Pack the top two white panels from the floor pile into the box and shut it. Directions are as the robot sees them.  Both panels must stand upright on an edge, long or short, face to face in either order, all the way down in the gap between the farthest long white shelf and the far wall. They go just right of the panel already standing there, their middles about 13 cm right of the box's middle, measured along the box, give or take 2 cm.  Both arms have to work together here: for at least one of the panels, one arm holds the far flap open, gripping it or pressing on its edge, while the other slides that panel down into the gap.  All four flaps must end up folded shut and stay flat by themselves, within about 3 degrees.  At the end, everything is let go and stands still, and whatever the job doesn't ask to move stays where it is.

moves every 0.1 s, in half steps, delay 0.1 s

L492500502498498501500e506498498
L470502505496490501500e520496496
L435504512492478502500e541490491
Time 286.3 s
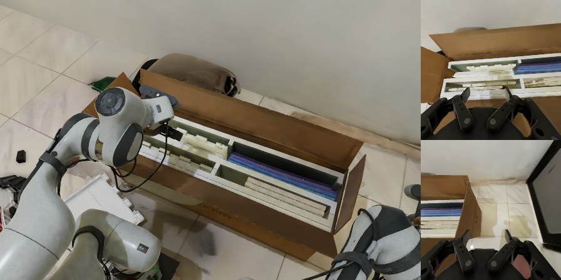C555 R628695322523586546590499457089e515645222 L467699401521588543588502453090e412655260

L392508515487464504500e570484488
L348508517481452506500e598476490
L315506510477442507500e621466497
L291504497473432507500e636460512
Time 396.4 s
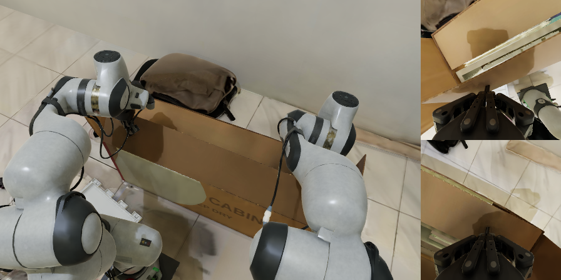C555 R588732386497600503600503502000e547629278 L431722414496600501563503422001e427631295

R501510464492504494500 L537544557499490492500
R501510464492504494500 L530536549499490492500
R501510464492504494500 L525534540499490492500
R501510464492504494500 L522530535501492489500
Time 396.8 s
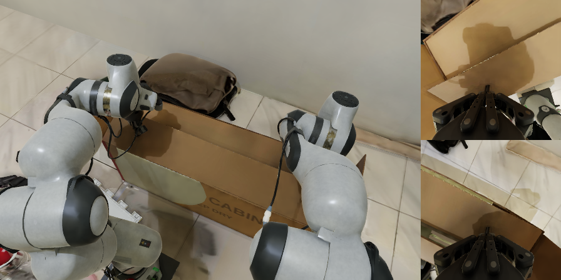C555 R588732386497600503600503502000e547629278 L435729419496600500563503423001e429629302

R501510464492504494500 L520526531501492489500
R501510464492504494500 L517520528501492489500
R501510464492504494500 L515518527501492491500
R501510464492504494500 L515516527501490491500
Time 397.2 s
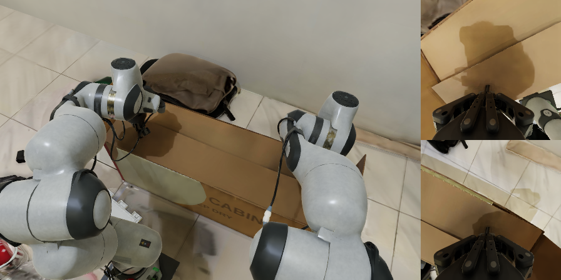C555 R588732386497600503600503502000e547629278 L437733420496600500563503422001e430629305

R501510464492504494500 L513518527501490491500
R501510464492504494500 L513518527501490491500
R501510464492504494500 L513514527501492491500
R501510464492504494500 L513510527499492492500
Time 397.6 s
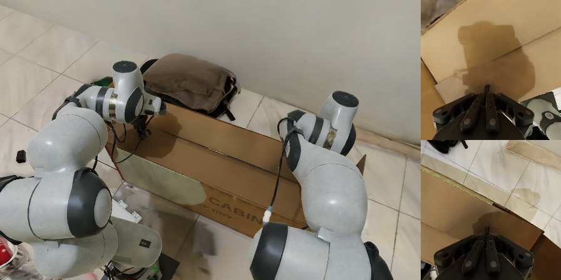C555 R588732386497600503600503502000e547629278 L438735420496600501563503422001e430629306

R501510464492504494500 L510508526499490492500
R501510464492504494500 L510508526499490492500
R501510464492504494500 L510508526499490492500
R501510464492504494500 L510508526499492492500
R501510464492504494500 L508508525500492494500
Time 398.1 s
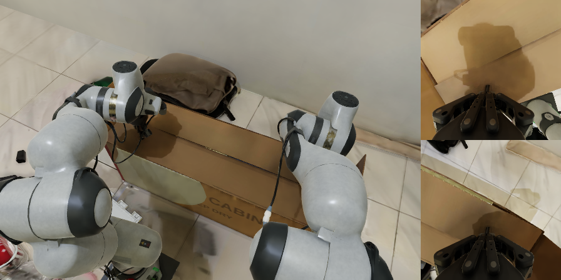C555 R588732386497600503600503502000e547629278 L438736420497600501564503423001e430629306

R501510464492504494500 L507508523500492494500
R501510464492504494500 L507508523500494494500
R501510464492504494500 L505508523498494494500
R501510464492504494500 L502508520499494496500
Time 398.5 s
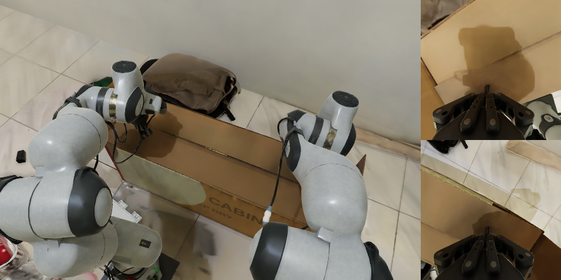C555 R588732386497600503600503502000e547629278 L439736421498600502564502424001e430629306

R501510464492504494500 L502508518499496496500
R501510464492504494500 L501508516
R501510464492504494500 L501508516
R502492460492510494500 L497490518499490496500
R502476453492516494500 L495472518499486496500
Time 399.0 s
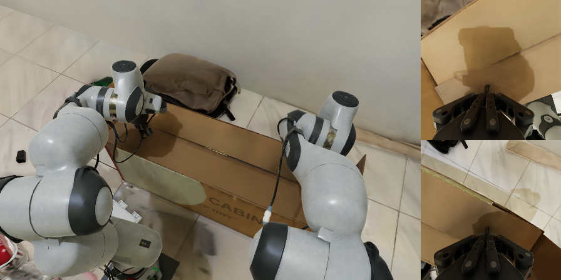C555 R588732386497600503600503502000e546629278 L439736421499600502565502424001e430629307

R504436440492526494500 L490432520499474496500
R505398431492534494500 L484392522499466496500
R509358424494540494500 L478356522497460499500
R511334423496546493500 L474334519499456498500
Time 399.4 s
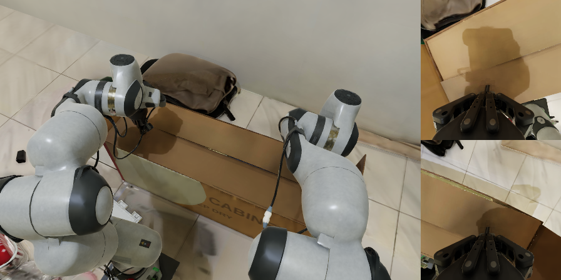C555 R587727383496600501600504492000e545629274 L439729423499600501573501432001e430629307

R513370435497534490500 L480370510501468497500
R521384433495534491500 L474378510501470496500
R528394428493534492500 L466384511501468496500
R547402418492534494500 L445388519499468496500
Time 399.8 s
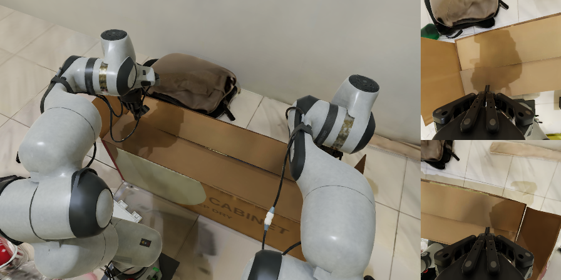C555 R587708376497600503597504476000e542628265 L436712426499600501583502445001e431629306

R563406409494532494500 L428392531499472496500
R574426403493526492500 L416420539499478496500
R579446399493520492500 L408446548497484497500
R571464406493514492500 L415468548497488497500
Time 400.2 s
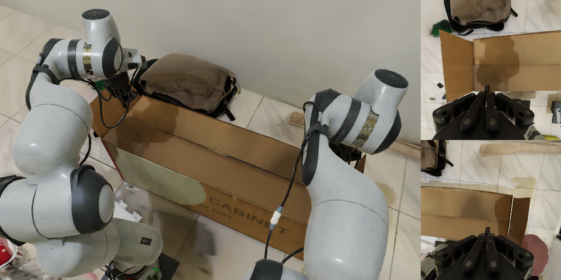C555 R595698368497600503593504464000e540628261 L427698429499600503590503455001e431628307

R572476408492510494500 L413480551495494497500
R573484406492506494500 L409484552
R576488402492504494500 L405484551
R554488420494502494500 L426482538
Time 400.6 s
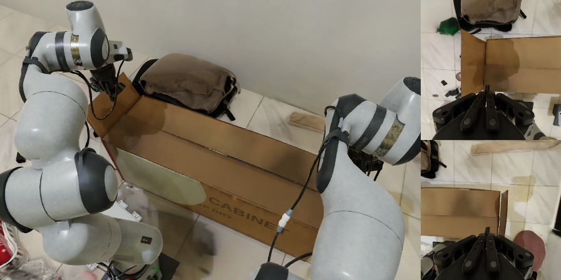C555 R606696359497600503592504460000e540628258 L415698435498600502591503459001e431628315

R547494422494502494500 L426482538
R541502424494502494500 L422480539
R546508418494502494500 L411480545
R536506430494502494500 L427482536
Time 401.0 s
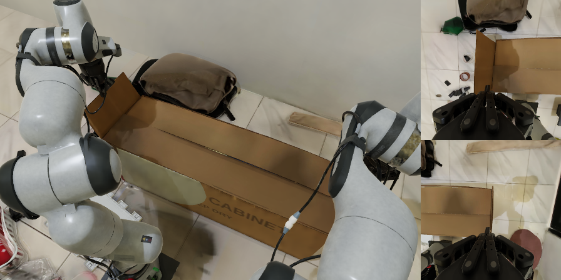C555 R614697352497600502592504460000e541628257 L405698441498600502591502459001e432628322

R527528439494502494500 L425496536
R520550450496502493500 L426508538
R511548457495500491500 L436506531
R501558462496500493500 L448528527
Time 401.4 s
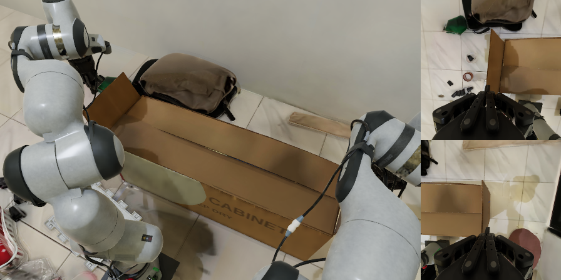C555 R618702348497600502591504460000e541628257 L396700445498600500591502459001e432629330

R490562468496500493500 L461548523
R487548471496502493500 L472544517
R463528482496502493500 L490546503
R438508497496502493500 L504544492503502495500
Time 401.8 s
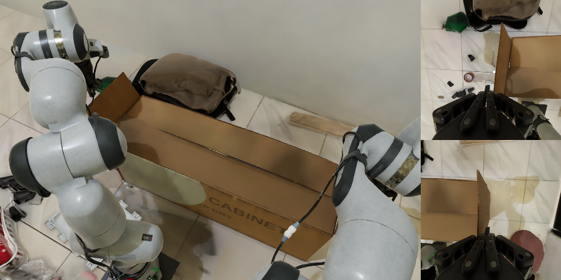C555 R618712347496600502592504460000e541628257 L392708448498600499591502460001e432630335

R432494503496502493500 L510534486505502494500
R419498509498504492500 L534512475505502494500
R414508508498506492500 L557490461505502496500
R422514504498506494500 L564472457507500496500
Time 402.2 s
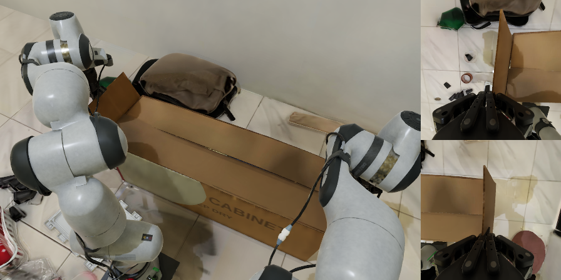C555 R609715351498600500592502462000e540628256 L394716448498600498591501459000e432630335

R423528503499506496500 L577472446505500496500
R428540504501506496500 L583480438
R435540502501508497500 L571488440
R442550497501508497500 L568504437
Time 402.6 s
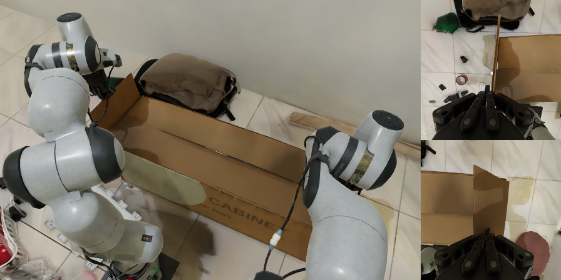C555 R599720356499600500593501462000e538628255 L406713443502600500591499458000e432629327

R450556495499508498500 L562514438
R458550492499506498500 L550514444
R467544489499506498500 L546524448504498505500e507498437
R476538491499506498500 L543534451504498505500e508498441
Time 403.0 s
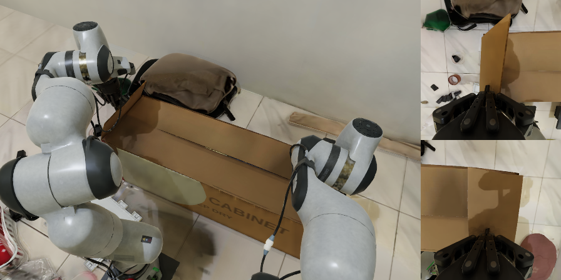C555 R593729357499600500592501462000e538628256 L418717436502600499591497458000e432628320

R484528490499506498500 L534534456504498505500
R489526491497506499500 L523540461504498505500
R489522491497508499500 L511540467506498505500
R489522493497508499500 L504536473506498505500
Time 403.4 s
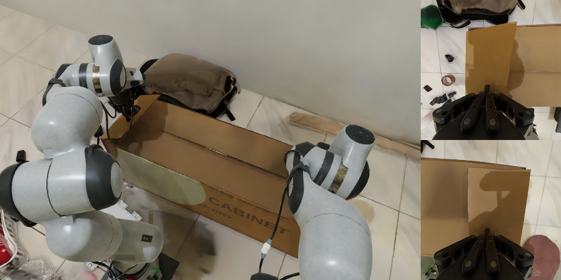C555 R591734357499600501593501462000e538628256 L426725432502600499591498458000e433628316

R492518494497506499500 L497526478505498503500
R492512494497506499500 L492518482
R492508494497506499500 L489512487
R492508494497506499500 L488508489
